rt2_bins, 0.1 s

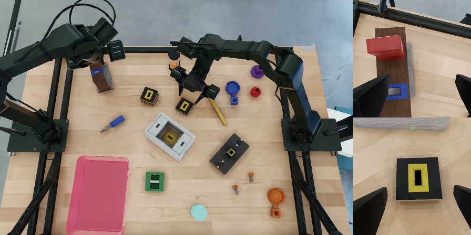R 144 -50 42, -52 33 -79, 52 85 1, 65. L 249 262 156, 41 5 -91, 21 -98 4, 66. Camera -226 -8 932, 31 0 -95, 0 -100 -1

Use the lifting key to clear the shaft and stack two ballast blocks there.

0 128 128 128 128 128 128 45 128 136 132 130 122 133 46
